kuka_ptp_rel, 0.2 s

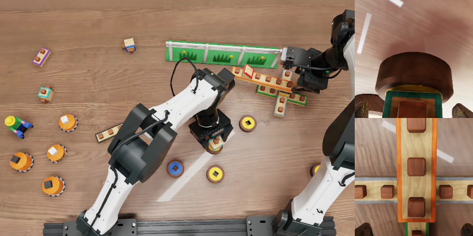R joints -16 120 106 -78 -18 -88, 403 -315 120, 7 25 -96, 95 -31 -1, 58. L joints -43 132 102 -71 27 -70, 242 -76 38, -44 -24 -87, 50 -86 -2, 57. Camera 20 38 903, 33 -1 -94, -2 -100 0

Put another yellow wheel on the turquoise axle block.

R: PTP_REL {A1 0.25, A2 -0.31, A3 -0.10, A4 -0.12, A5 0.01, A6 0.09}
R: GRIP(59.6)
L: PTP_REL {A1 0.87, A2 -0.24, A3 2.17, A4 -1.80, A5 -0.16, A6 0.78}
L: GRIP(57.6)
